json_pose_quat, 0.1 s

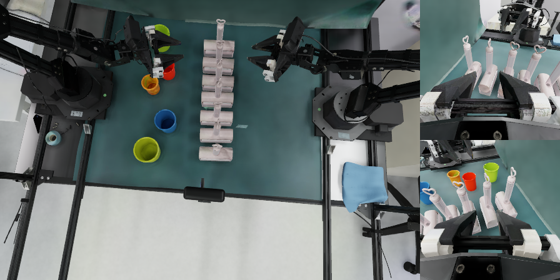R 112 -117 185, 28 88 -39, 95 -31 0, 35. L 107 114 183, 29 -94 -17, -96 -29 1, 40. Camera -315 -9 901, 20 1 -98, 8 -100 1
{"right": {"position": [0.112, -0.117, 0.185], "rotation": [0.325, -0.675, -0.490, -0.446], "gripper": 0.035}, "left": {"position": [0.107, 0.114, 0.183], "rotation": [0.385, 0.617, -0.454, 0.516], "gripper": 0.040}}

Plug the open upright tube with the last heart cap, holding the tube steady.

{"right": {"position": [0.112, -0.118, 0.180], "rotation": [0.320, -0.677, -0.495, -0.441], "gripper": 0.036}, "left": {"position": [0.106, 0.116, 0.176], "rotation": [0.382, 0.619, -0.459, 0.510]}}
